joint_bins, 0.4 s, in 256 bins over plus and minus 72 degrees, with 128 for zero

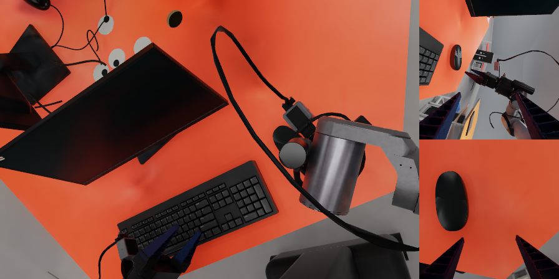R joints -30 -59 45 -123 -47 77 -55, 303 -208 73, 23 11 -97, 43 -90 -1, 84. L joints 19 74 -49 -131 45 -27 12, 205 92 208, 64 -74 -19, 27 -2 96, 88. Camera 233 -282 862, 18 39 -90, -24 -88 -42

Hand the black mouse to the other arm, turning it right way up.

125 133 130 129 132 132 130 207 128 128 128 128 128 128 128 216
